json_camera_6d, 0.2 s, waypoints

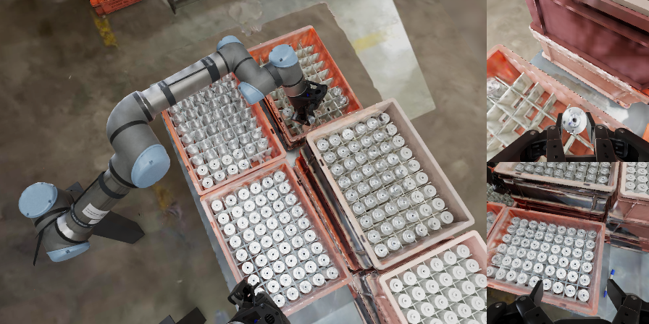R 60 319 786, 39 -7 92, 63 74 -21, 88. L 236 -154 1220, 40 50 77, -50 82 -27, 35. Camera 1265, 0 -30 -95
{"right": {"position": [0.060, 0.319, 0.786], "rotation": [0.667, -0.666, -0.334, 0.634, 0.743, -0.214], "gripper": 0.088}, "left": {"position": [0.236, -0.154, 1.220], "rotation": [0.764, 0.281, -0.580, -0.504, 0.821, -0.267], "gripper": 0.035}}

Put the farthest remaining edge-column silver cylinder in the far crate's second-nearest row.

{"right": {"position": [0.060, 0.319, 0.786], "rotation": [0.667, -0.666, -0.334, 0.634, 0.743, -0.214], "gripper": 0.088}, "left": {"position": [0.236, -0.149, 1.239], "rotation": [0.762, 0.284, -0.583, -0.506, 0.821, -0.262], "gripper": 0.001}}
